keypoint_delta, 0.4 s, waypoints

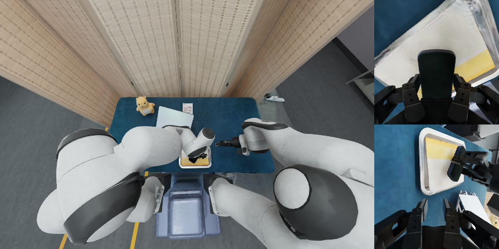R 224 774 153, -75 67 0, -67 -75 1, 28. L 53 821 89, -14 97 -21, 83 0 -56, 55. Camera 884, -1 93 38, 100 1 0

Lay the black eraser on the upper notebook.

R500499500496497500502504500 L499508500469500522535500478
